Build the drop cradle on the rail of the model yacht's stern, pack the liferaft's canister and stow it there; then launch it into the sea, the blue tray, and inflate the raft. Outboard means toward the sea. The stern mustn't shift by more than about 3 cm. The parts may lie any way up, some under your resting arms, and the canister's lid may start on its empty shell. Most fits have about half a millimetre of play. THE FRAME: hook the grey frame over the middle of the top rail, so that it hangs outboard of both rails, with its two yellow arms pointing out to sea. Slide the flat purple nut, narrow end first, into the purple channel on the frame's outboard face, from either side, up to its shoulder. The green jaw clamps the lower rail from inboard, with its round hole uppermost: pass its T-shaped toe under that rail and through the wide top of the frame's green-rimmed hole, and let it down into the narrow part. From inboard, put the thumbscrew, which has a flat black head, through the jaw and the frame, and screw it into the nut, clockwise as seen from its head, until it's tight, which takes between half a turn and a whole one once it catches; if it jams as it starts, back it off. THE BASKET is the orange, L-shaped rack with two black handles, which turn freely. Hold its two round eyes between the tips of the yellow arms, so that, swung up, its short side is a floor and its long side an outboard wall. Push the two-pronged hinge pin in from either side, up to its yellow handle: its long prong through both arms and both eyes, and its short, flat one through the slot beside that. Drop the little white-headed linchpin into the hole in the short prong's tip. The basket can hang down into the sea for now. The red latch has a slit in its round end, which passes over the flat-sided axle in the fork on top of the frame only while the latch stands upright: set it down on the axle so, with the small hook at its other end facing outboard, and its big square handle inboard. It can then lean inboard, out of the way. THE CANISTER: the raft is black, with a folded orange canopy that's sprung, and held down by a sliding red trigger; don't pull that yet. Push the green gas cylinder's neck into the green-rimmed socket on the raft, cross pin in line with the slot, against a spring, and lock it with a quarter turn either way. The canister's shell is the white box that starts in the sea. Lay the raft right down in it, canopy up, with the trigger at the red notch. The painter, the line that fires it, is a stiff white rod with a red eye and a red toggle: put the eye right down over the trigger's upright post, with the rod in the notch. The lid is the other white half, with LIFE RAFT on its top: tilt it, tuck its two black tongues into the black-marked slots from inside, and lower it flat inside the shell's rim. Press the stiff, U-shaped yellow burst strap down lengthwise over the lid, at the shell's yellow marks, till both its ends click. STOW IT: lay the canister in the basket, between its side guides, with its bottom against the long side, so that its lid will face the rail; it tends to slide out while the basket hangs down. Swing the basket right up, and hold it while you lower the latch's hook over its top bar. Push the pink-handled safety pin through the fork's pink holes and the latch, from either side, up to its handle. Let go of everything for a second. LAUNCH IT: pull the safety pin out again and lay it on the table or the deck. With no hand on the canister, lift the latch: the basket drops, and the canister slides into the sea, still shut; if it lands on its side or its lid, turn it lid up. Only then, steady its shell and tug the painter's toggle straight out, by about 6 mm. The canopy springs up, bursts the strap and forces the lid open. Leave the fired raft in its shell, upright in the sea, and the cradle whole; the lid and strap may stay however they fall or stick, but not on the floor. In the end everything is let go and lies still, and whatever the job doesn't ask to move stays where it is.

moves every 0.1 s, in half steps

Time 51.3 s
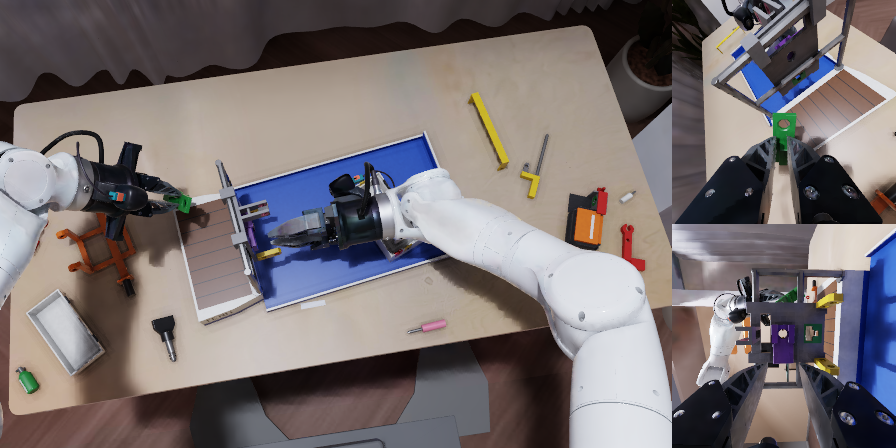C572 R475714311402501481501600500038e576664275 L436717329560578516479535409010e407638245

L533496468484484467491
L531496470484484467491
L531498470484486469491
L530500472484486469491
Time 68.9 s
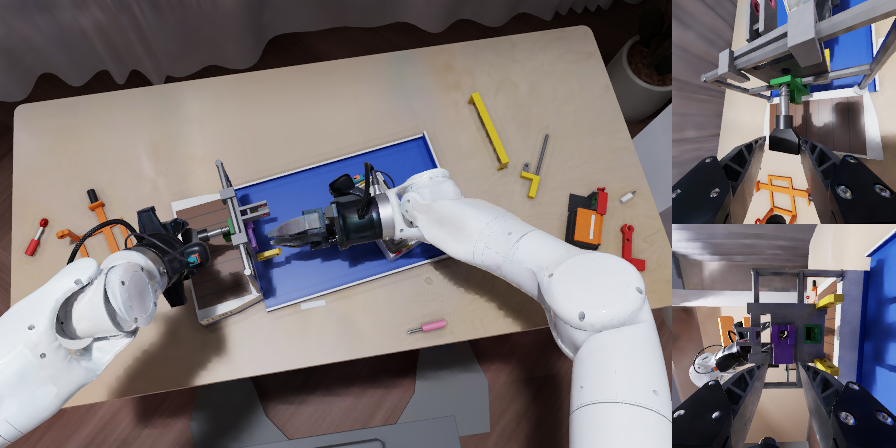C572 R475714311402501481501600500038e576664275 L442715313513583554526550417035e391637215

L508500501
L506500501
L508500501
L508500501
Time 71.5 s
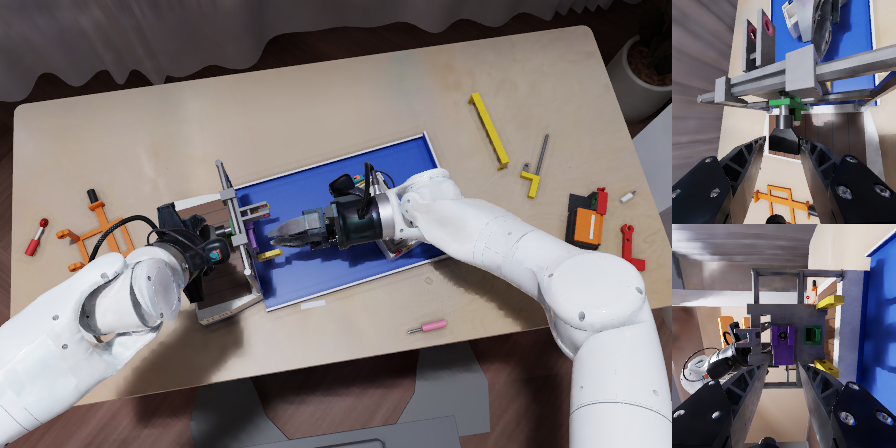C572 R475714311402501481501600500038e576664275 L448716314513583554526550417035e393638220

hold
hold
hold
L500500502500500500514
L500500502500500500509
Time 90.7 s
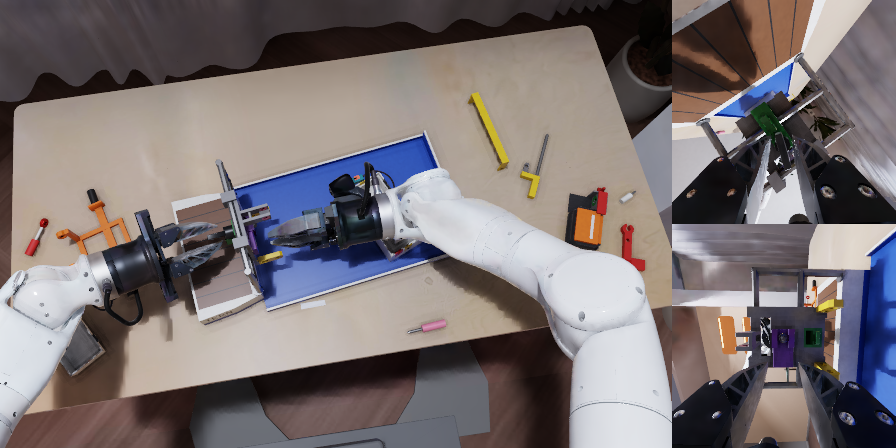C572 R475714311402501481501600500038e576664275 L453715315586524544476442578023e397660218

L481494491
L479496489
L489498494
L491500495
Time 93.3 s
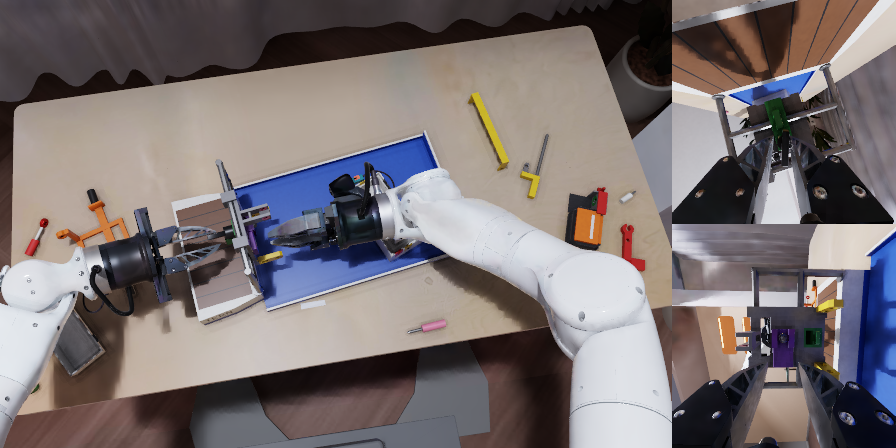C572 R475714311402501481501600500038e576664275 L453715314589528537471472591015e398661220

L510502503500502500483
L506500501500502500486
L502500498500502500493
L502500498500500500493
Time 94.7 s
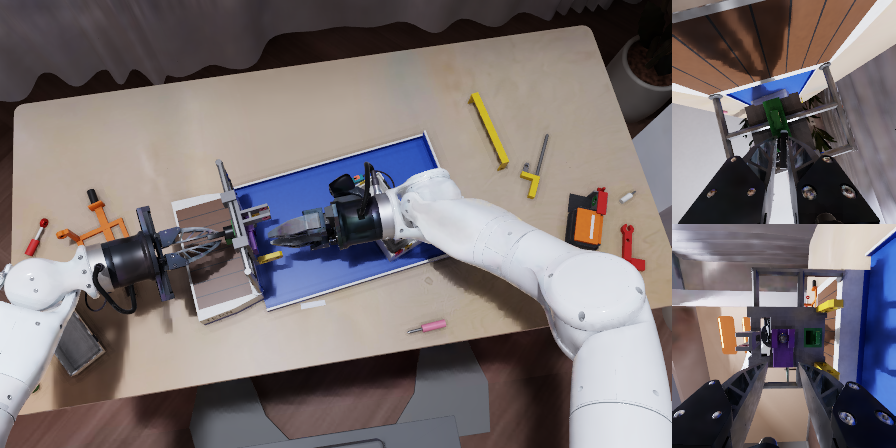C572 R475714311402501481501600500038e576664275 L453715314589528537472470591008e398661220

L502500498523502507493
L502500498527500508493
L502500498527500508493
L502500498525500508492
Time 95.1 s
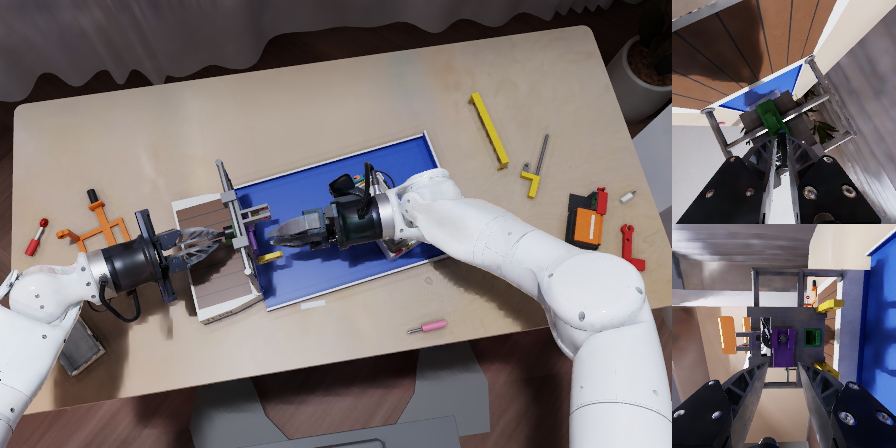C572 R475714311402501481501600500038e576664275 L453715314587526542474453584009e398661218

L502502498521500507492
L502502498521502505492
L502502498523502505491
L502502498520500505491
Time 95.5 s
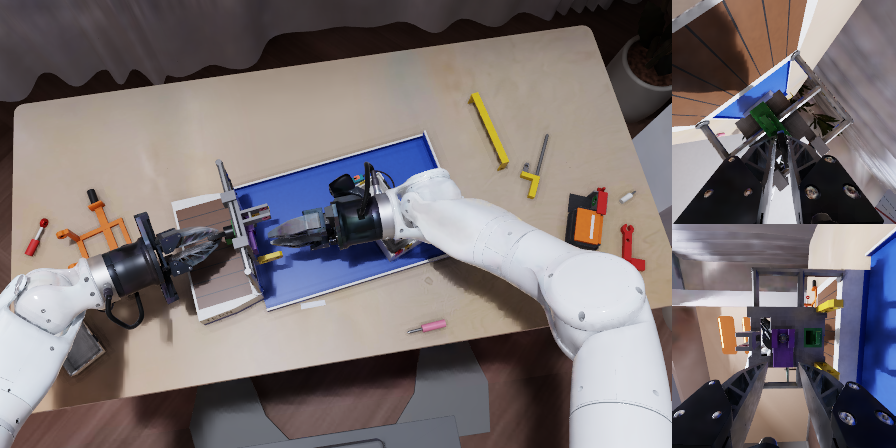C572 R475714311402501481501600500038e576664275 L453715315586522546476437574010e398662216

L503502496514500504490
L503502496506502503490e503512490
Le503512492
hold
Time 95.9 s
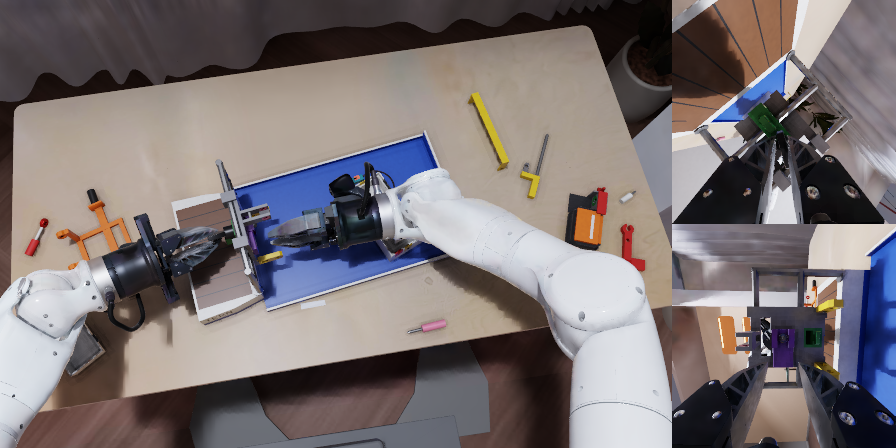C572 R475714311402501481501600500038e576664275 L453715315585522547477434572011e398664215

hold
hold
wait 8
L502502498500500500514
L502502498502500500513
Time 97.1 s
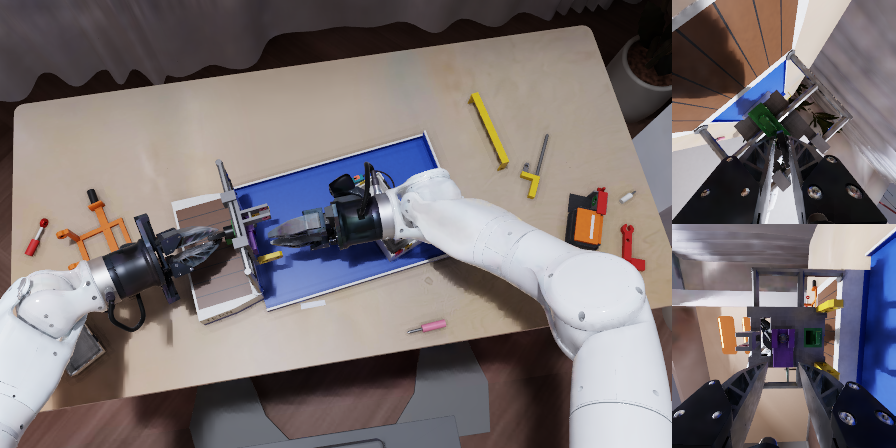C572 R475714311402501481501600500038e576664275 L454715314586522547478434572017e398664214

L500502498500502500510
L495500503
L495500503
L495500503
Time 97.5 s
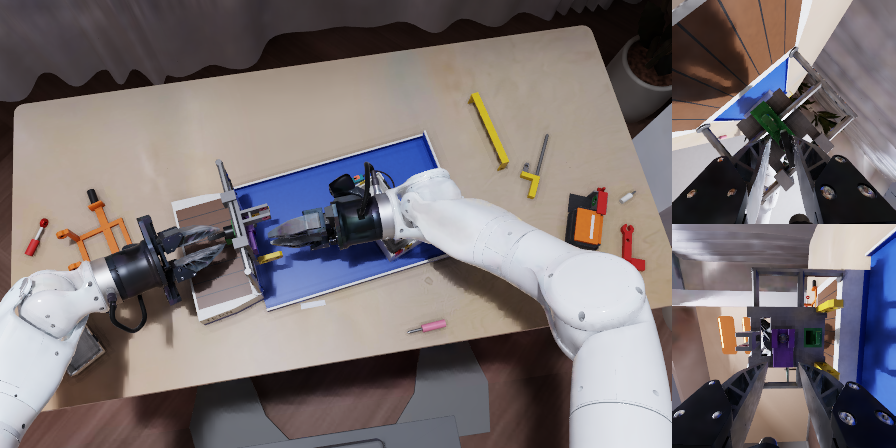C572 R475714311402501481501600500038e576664275 L454715314586522546478434572023e398664215

L496500501
L486496496
L479494491
L479496489
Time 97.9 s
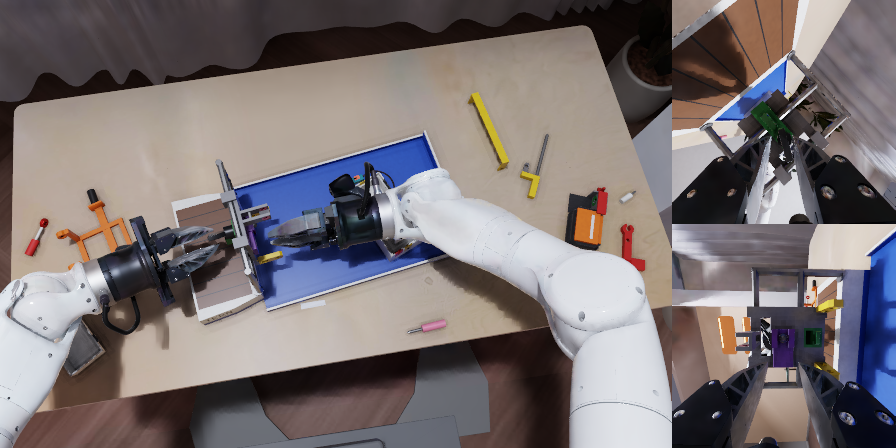C572 R475714311402501481501600500038e576664275 L451714313586522547478434572023e397663214

L489498492
L491500493
L489500492
L487500490
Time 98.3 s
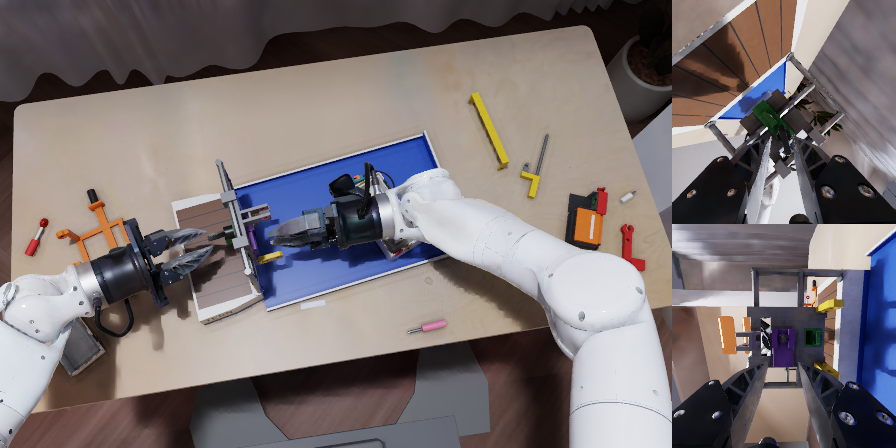C572 R475714311402501481501600500038e576664275 L449714312586522547478434571023e397662213

L485500490
L485500490
L491500495e501508490
L496502497e503510492
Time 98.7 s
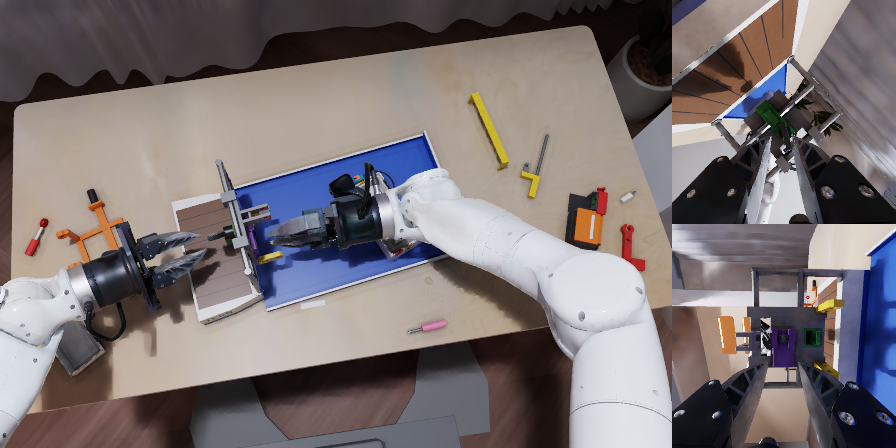C572 R475714311402501481501600500038e576663275 L447713311586522546478434572023e396662211

hold
hold
hold
R521506507503504492500 L487510504490486499500
R543512512504510484500 L472516510480472497500
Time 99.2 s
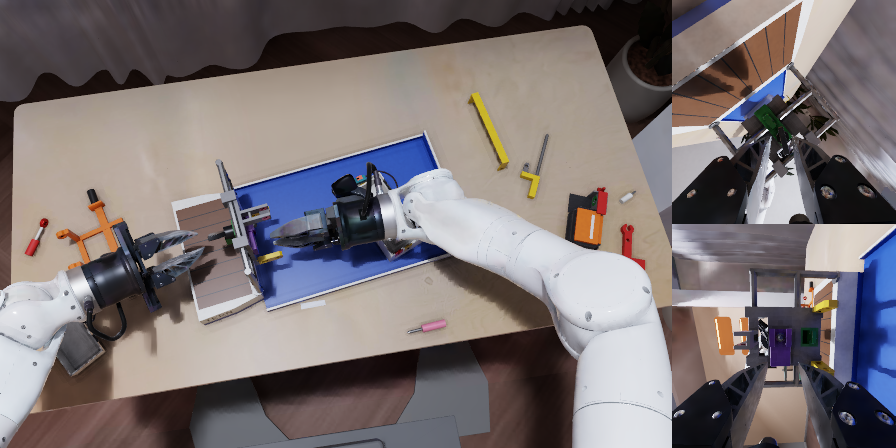C572 R477715312402505483505600501038e579662275 L445715312582524552472438573023e396662210

R562512517507514479500 L468516510479470495500
R566514516508514475500 L472514512479470495500
R568512516506516475500 L472516512477470495500
R568512516506516475500 L472514510477470495500
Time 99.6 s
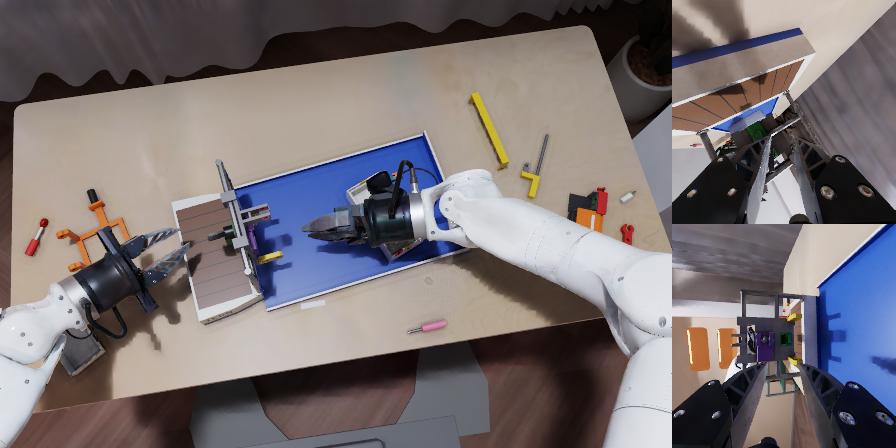C572 R490719316403524495523597504038e593655272 L438718315569531565453451574023e394658205

R568512516505514477500 L473516508477470495500
R566512516507514477500 L473516508479470495500
R568514516508516475500e554482465 L472516510479470495500
R568512516506516475500e552484463 L472516510477470495500
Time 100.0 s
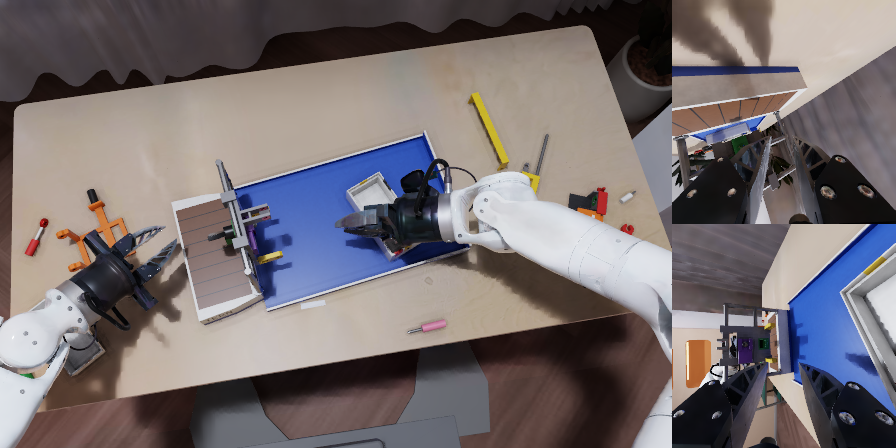C572 R504723319409542506542591506038e603649267 L431722318554541573435466567023e393655202

R566510518507516477500 L472516510477470495500
R564512517507514477500 L472514512478470497500
R566512516507514477485 L470512512478470497509
R568514516506516475485 L470510514479470495509
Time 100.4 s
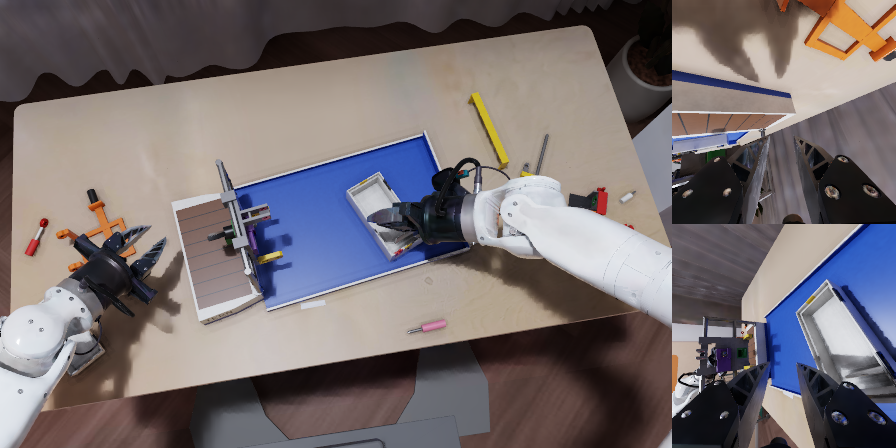C572 R518726323419556518558581505028e611645261 L424726320538553576420479555028e392654202

R568514516506516475491 L469508516479470495505
R566512516507514477500 L471510516479470495500
R566514516508514475500 L473508516480470495500
R566514516506516475500e522498471 L473508518480470495500
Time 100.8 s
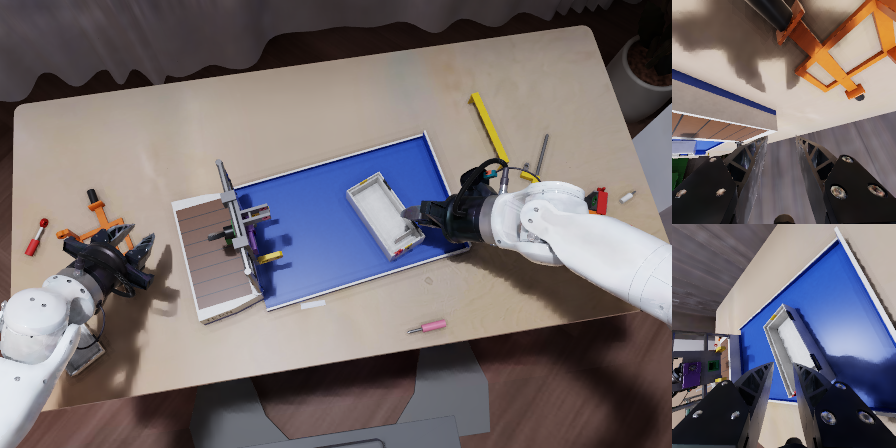C572 R532730327434569530573569501023e616642256 L417730322523564573408490538031e393655204

R564512515505516477500e520502473 L473508518480470495500e510524514
R566514516507516477500 L469510518479468495500e512528518
R567514514508514475500 L467514516479468495500
R565514513506514475500 L467512517479470495500
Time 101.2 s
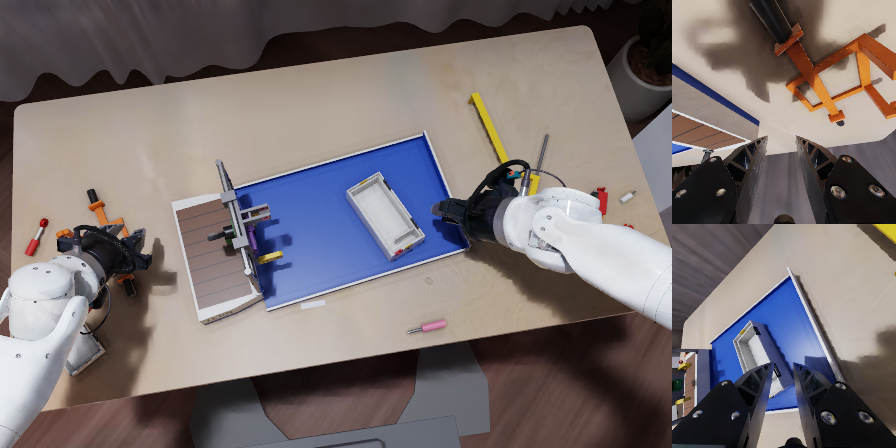C572 R546733330452578540584554495023e619642252 L411733325510576565402498517031e395660208

R566514516506514475500 L467508519480468495500
R566514516508514475500 L465508519480468497500
R566514516508516475500 L467510517478468497500
R565516513506516475500 L465510517479468495500
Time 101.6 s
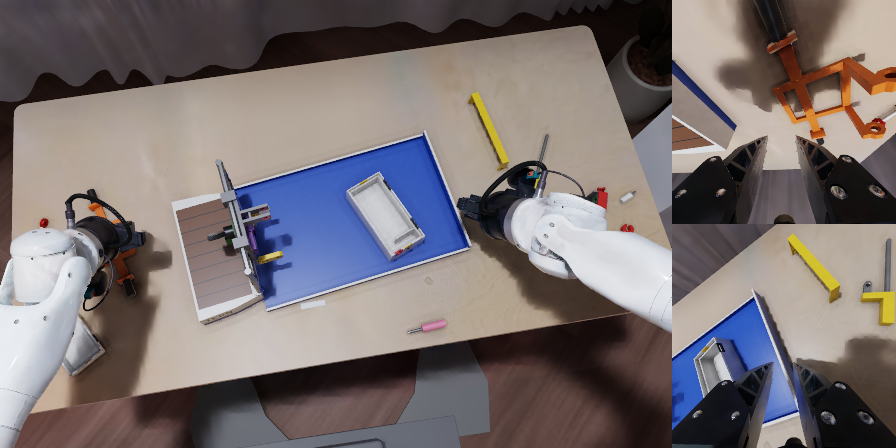C572 R560736334472583548592538487023e620641251 L404737327498585552400502494031e399665216

R565516513506514475500 L465510517480468495500
R565516513506514475500e501512494 L463510517479468495500e524502560
R564516515507514477500e500516498 L465510517479468495500e524492568
R564516515507514477500 L459508518478468499500
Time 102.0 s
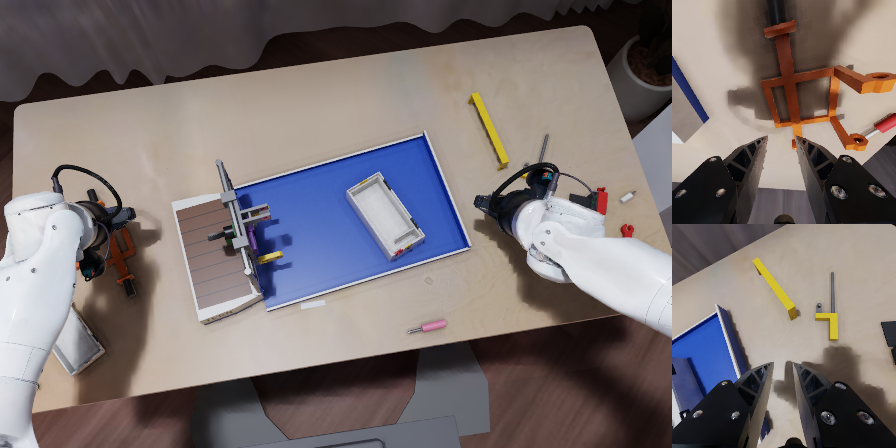C572 R574739337492584554595522479023e620643250 L397740330491593536404502471031e405666228

R541510508502508484500 L478506511488482498500
R531510507502508488500 L482504512490484497500
R541512510504510484500 L477508507486480498500e519476549
R541514508504508484500 L480504511486480496500e520470555
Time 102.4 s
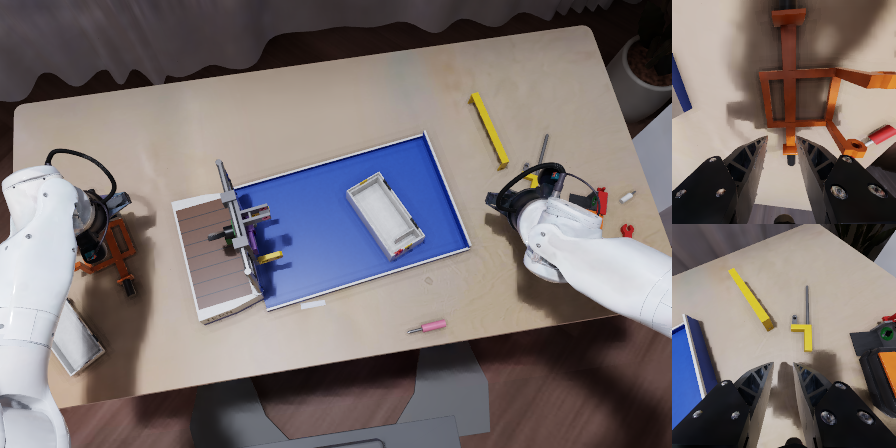C572 R582741339505582557596513474023e619644251 L394742331490596525409501458031e410665237

R524510501501504490500 L477500507492488501500
R520508503501504492500 L492498503
R521506505501506492500
R522506503501506492500 Le492482503
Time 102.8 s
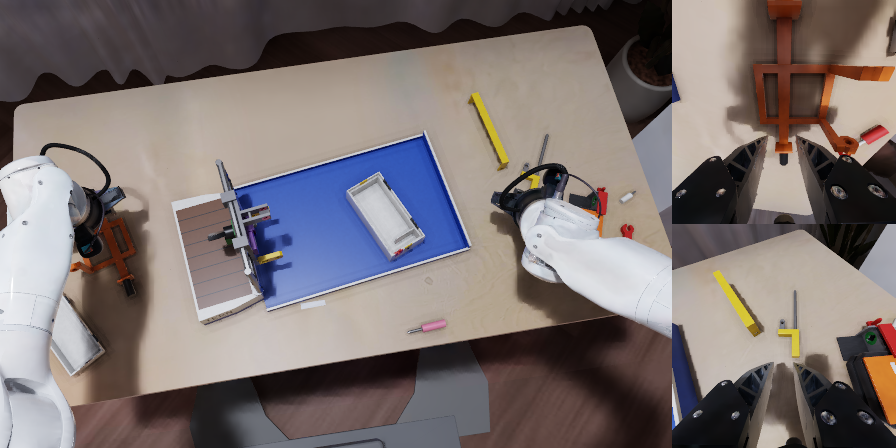C572 R586742340512581558595507470023e618645252 L392742332489597523411501455031e411663240

R518506503501504492500 Le490478503
R516508502501502494500 L494496501
R514506502501502494500
R516506502501504494500
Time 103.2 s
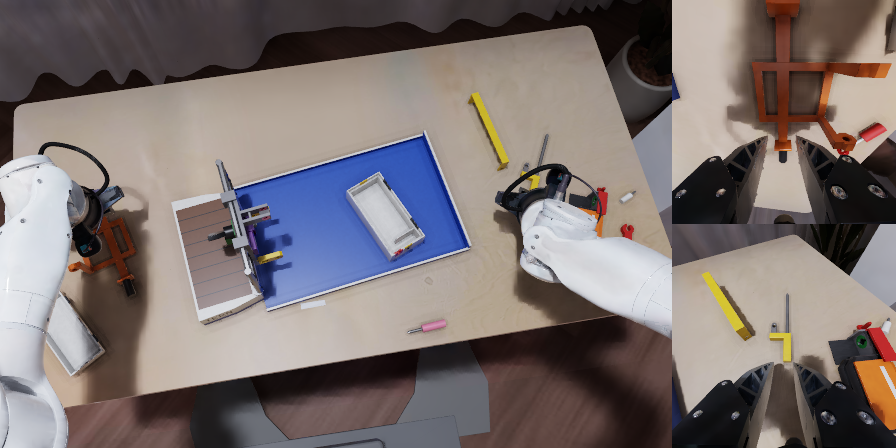C572 R589742341517580558595504468023e617645253 L392742332488597523411500455031e410661241

R514506502501504494500
R510504499 Le493480503
R502502498 Le493482503
L494498499
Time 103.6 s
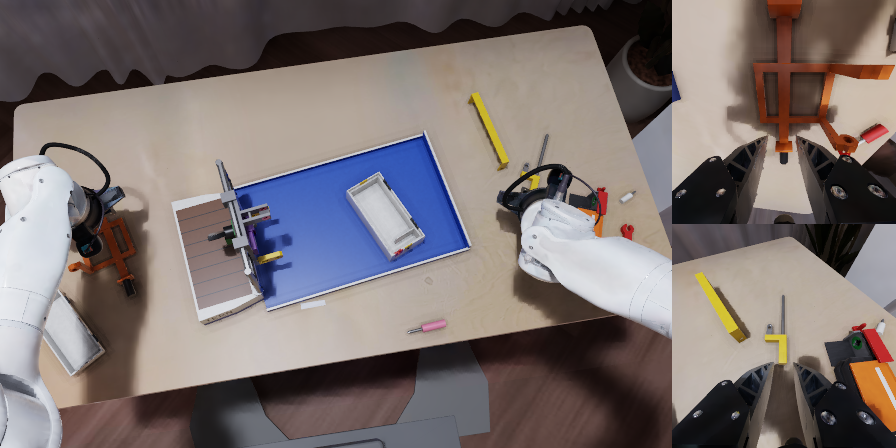C572 R591743341519579558594502467023e617645254 L392742332489597523411500455031e409659241

hold
hold
hold
hold
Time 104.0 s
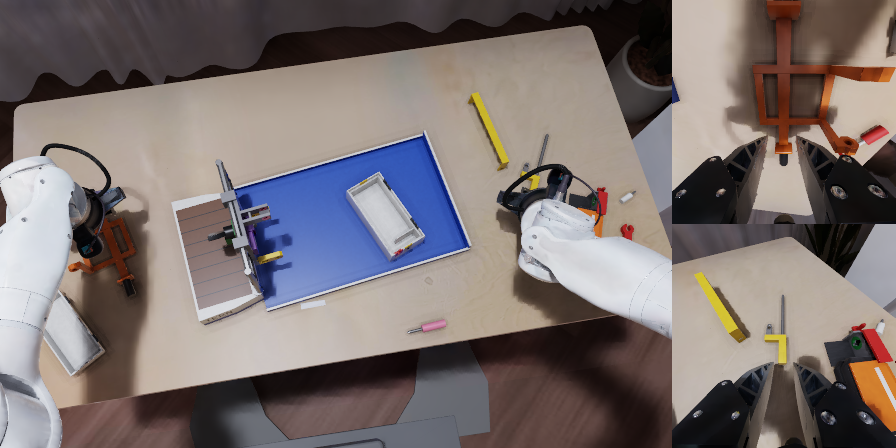C572 R591743341519579558594502467023e617645254 L392742332488597523411500455031e409659241

L500496502
hold
hold
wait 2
R503510508 L497512504
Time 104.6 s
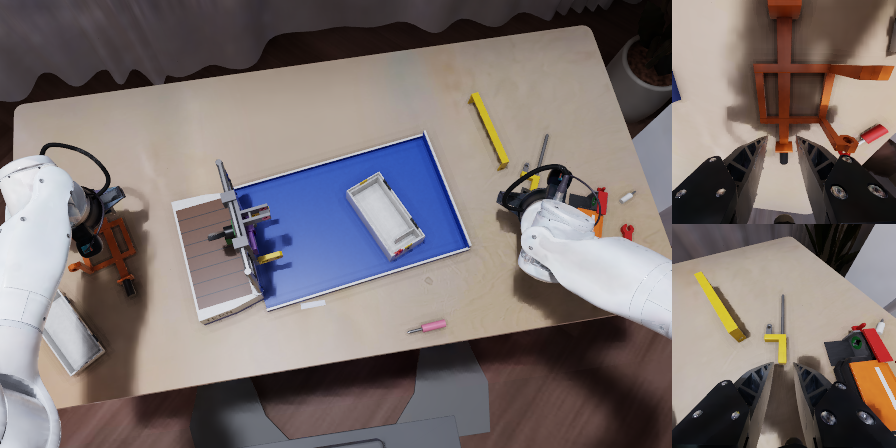C572 R591743341519579558594502467023e617646254 L392742332489597523411500455031e409659241

R504518515 L497522506
R506518515 L495524505
R503512508 L495518503
R503510507 L495514503
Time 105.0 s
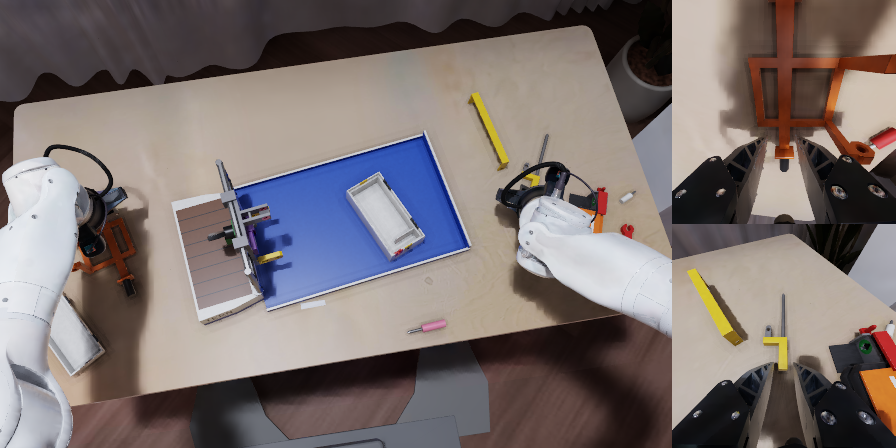C572 R591746344519579558594501467023e615647256 L391746333489597523411500455031e412659244

R503512508 L498514502e505490511
R505514509 L498514502e504488513
R503512507 L494512501
R503510505 L496510501
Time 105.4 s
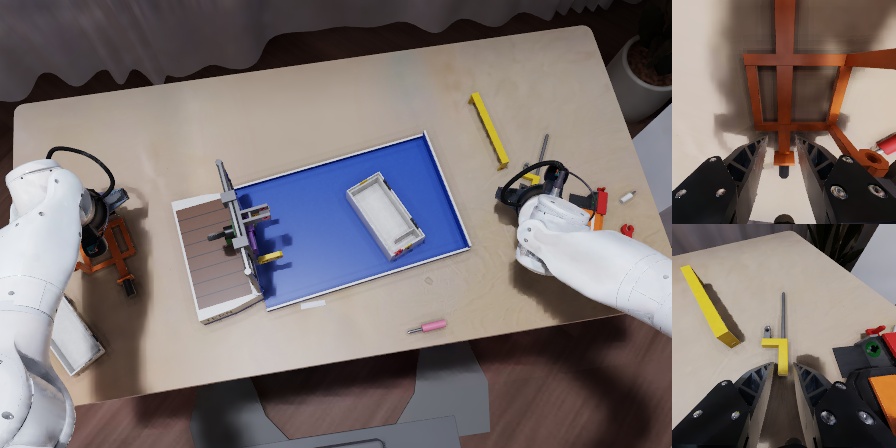C572 R592748345519579558594501467023e614648257 L391748334489597523411500455031e413658246

R501506506 L498508502
R502504502500502502477 L498504502500500502469
R500502500502502502477 L500502500500500502469
R500500502502500500490 L500502500500500502482
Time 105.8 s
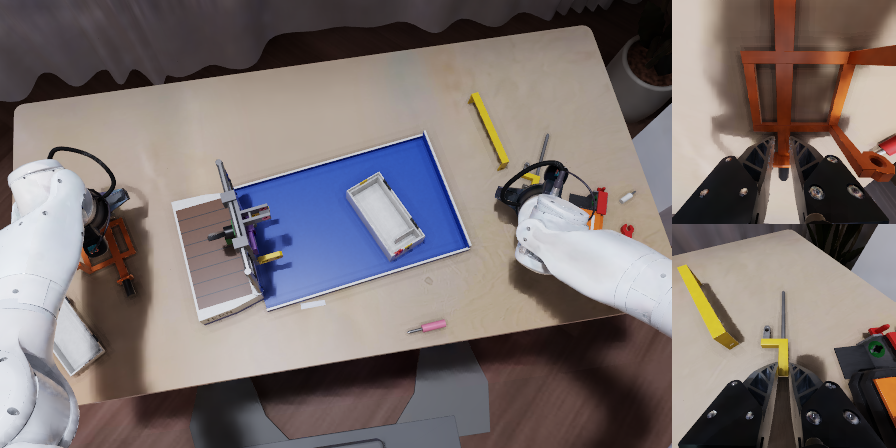C572 R592749346519579559594502466012e613649257 L391749334488597523411500455014e414659246

R500500500500500500489 L500502500500500500487
R500500500500500500489 L500502498500500500487
L500502498500500500487
hold
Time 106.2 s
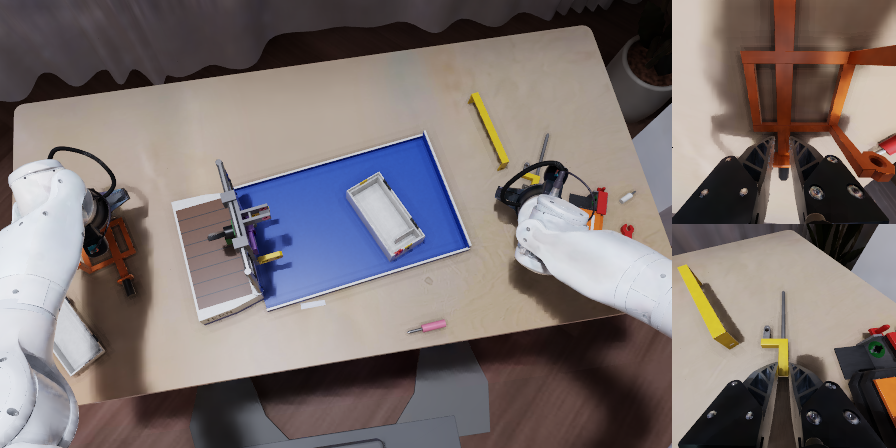C572 R592749346519579559594502466012e613649257 L391749334488597523411500455014e414659246

hold
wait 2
R500484500 L500486500
R500470500 L500470500
R501458504 L502460502
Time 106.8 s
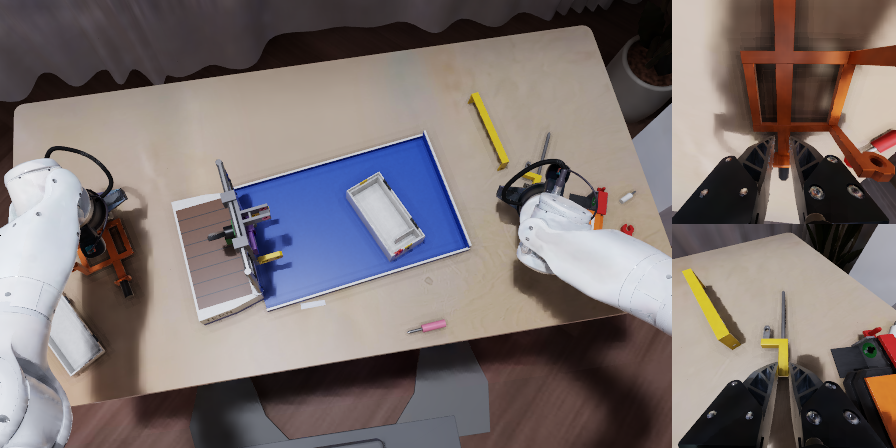C572 R592746345519579558594502466012e614647256 L390746333488597522411499454014e412658245

R501458504 L503456507
R499472504 L503472507
R499488504 L501486506
L501494504
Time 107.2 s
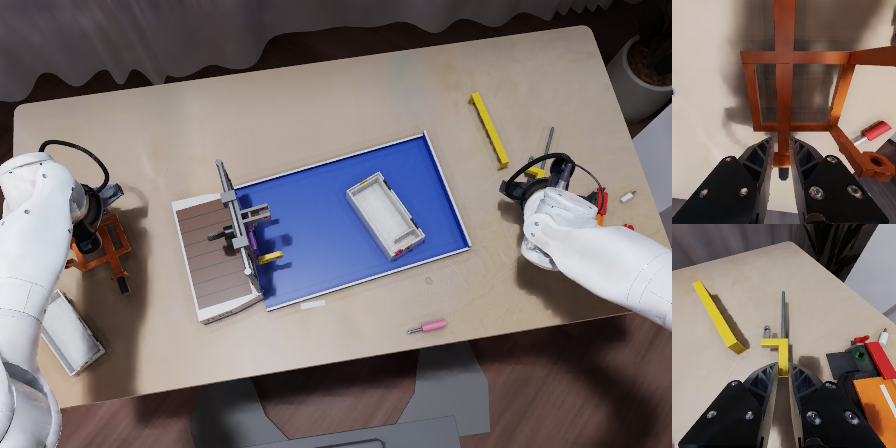C572 R592742345519579558594502466012e616646255 L391742334488597523411500455014e410656244

L501494504
L501494504
L501494504
L502496502
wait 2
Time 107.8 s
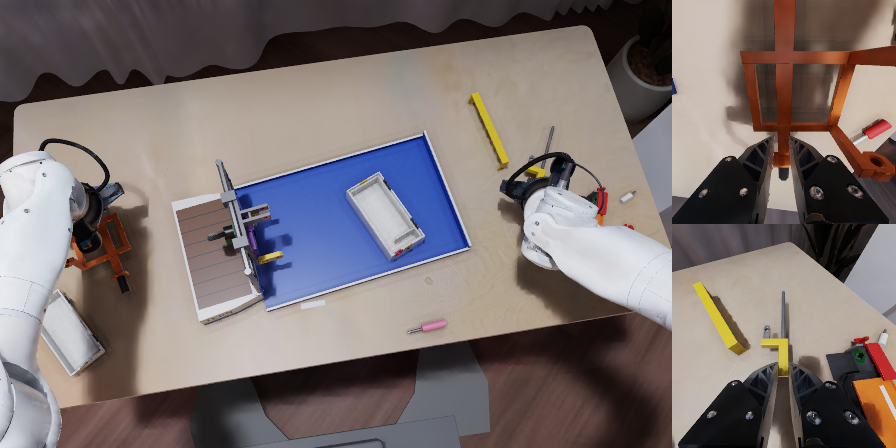C572 R592742346519579559594502466012e616645255 L391742334488597523411500455014e410656244

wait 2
R495480495500496500490 L506478501
R489458492498492500490 L512456504
R476462484500490500490 L519436511
R467476479502492500490 L523432509
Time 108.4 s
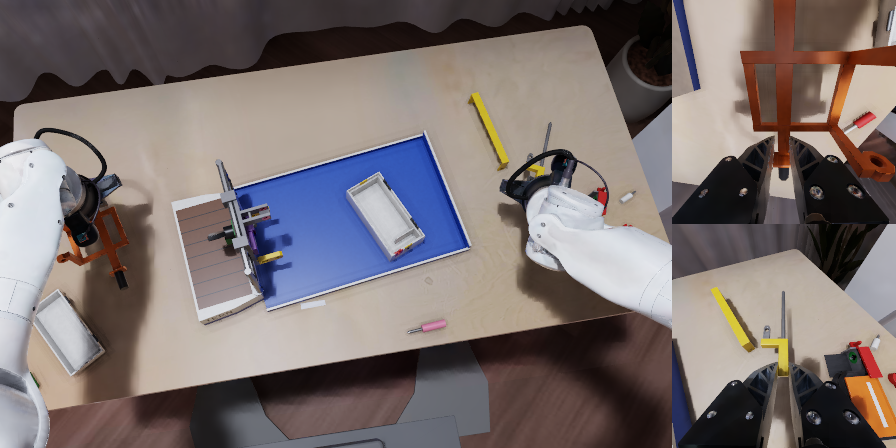C572 R589735343517579559596502471012e618643253 L393733334488597522411499454014e408653243

R464488471500492500490 L525432510
R466492473500492500490 L529436510500504500490e489462505
R466496473500492500490 L535436511e493458507
R464496471498494500490 L531434509
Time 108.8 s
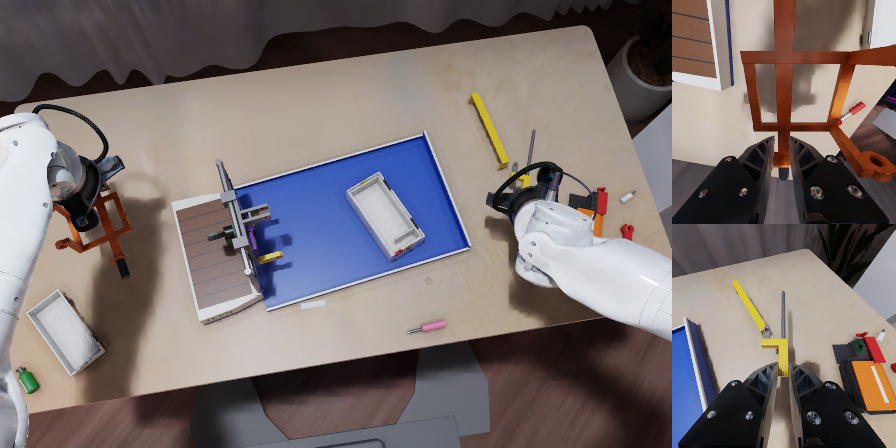C572 R582734338514579560597501476012e619642251 L399719336489597522410500456014e406647243

R475498480 L521458505
R471498480500494500490 L527462506500502502490
R464498473500492500490 L540454506
R462498468500492502490 L547450511
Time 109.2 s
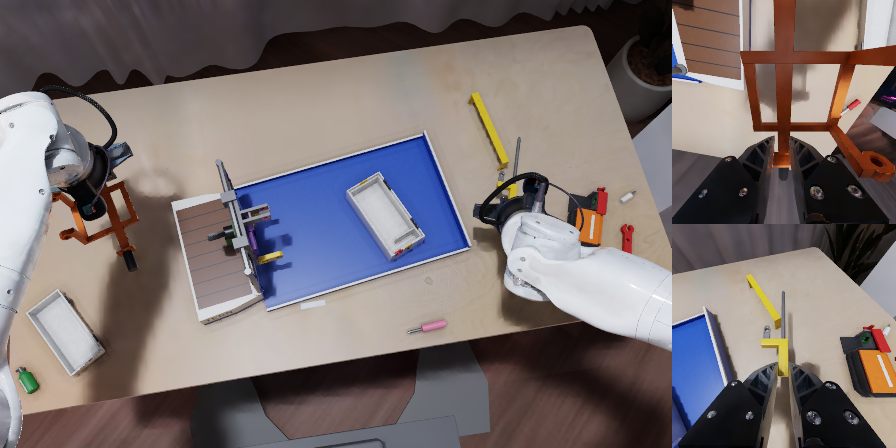C572 R575732333511579560598502480012e619642251 L406710337488597522410499456014e406643244

R458500466500494500490e501512494 L551456509500504500490e508466515
R451500459498492500490e498516498 L557460508498504502490e511462520
R460502470498494502490 L537472507
R460500470500494500490 L540478506
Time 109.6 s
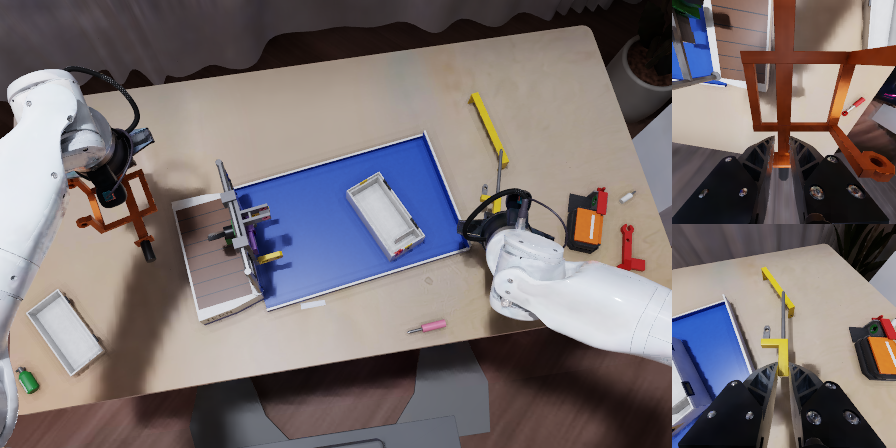C572 R568732327509579560599501483012e619644251 L415703338488597521410498457014e408638247

R451498463500492500490 L550474505498502502490
R436502452498488502490 L569468510498506500490
R440502453498488500490 L568470508e523460524
R438502453498490500490 L568478506498504502490e523458524
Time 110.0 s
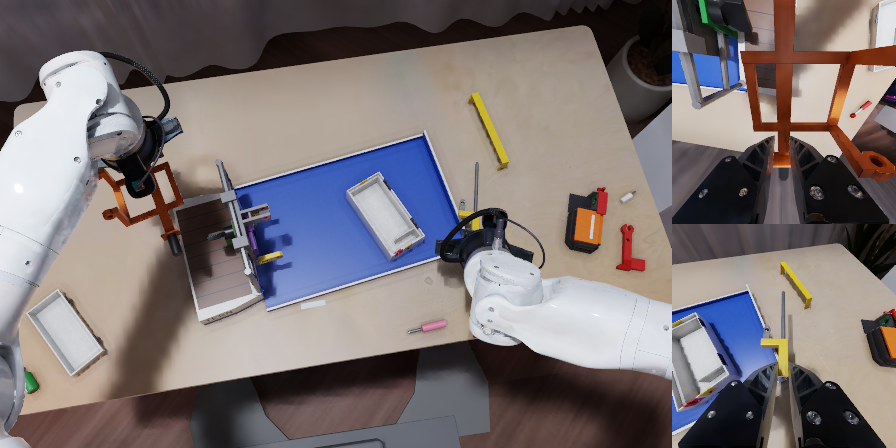C572 R559731320506579561599501489012e618645252 L427698339489597520409498459014e411634251

R438502453498490500490 L566480505497504504490
R438502453498488500490 L568490504498504502490
R438502451498488500490e484526514 L570492504
R438502451500490502490e480528513 L572494504498504502490e535470525
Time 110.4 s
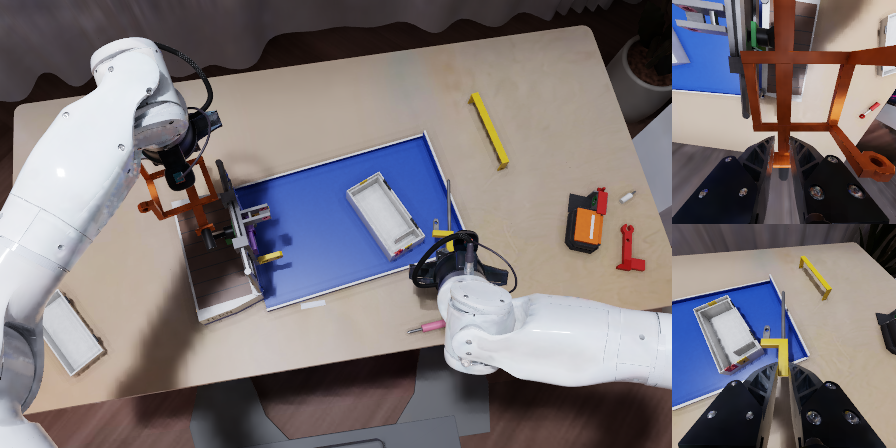C572 R546731310502579561600500496012e614649256 L443695340489598519408497462014e418630256

R436502452500490502490 L572494504e541464526
R438502453498490500490 L563494509499502504490
R438502451498490500490 L565500509498502502490
R438500451498488502490 L570502508498504502490
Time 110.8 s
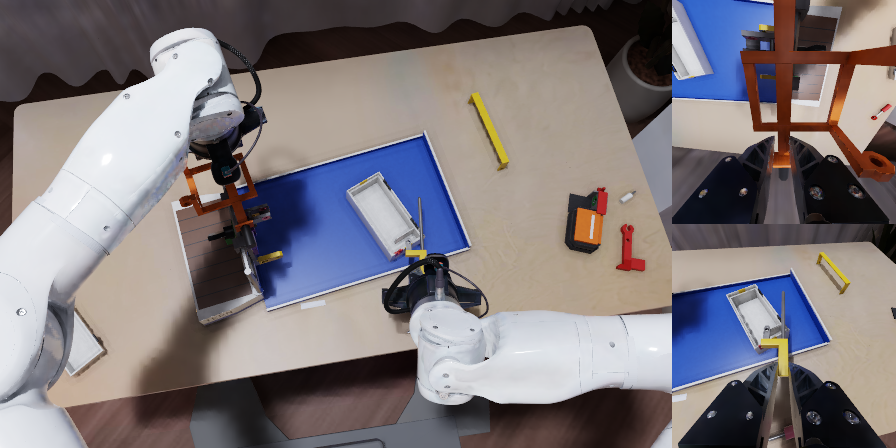C572 R535730302499579561600500502012e608653261 L457694342488598518407495464014e427625261

R438502451498488502490 L568504508e553478524
R438502453498490500490 L570508508498502502490e557476522
R436502452498490500490 L563506513
R436500452500488502490 L565514511498502502490
